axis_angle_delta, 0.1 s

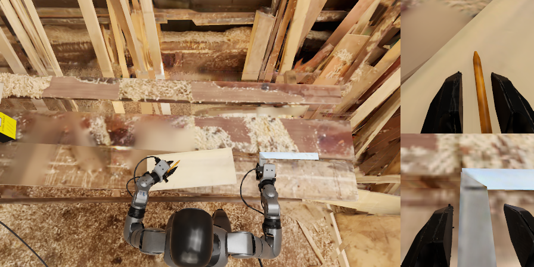R 310 -296 19, 85 -5 -52, -2 -100 6, 46. L 299 114 26, 60 -65 -47, -73 -68 0, 26. Camera 75 -4 1100, 33 0 -94, 2 -100 1

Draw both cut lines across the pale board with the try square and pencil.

right position: -0.1 0.3 -0.2; rotation: 0.70 0.47 0.53 0.6; gripper: 4.2
left position: -0.2 -0.2 -0.2; rotation: -0.11 0.83 -0.55 0.7; gripper: 2.3
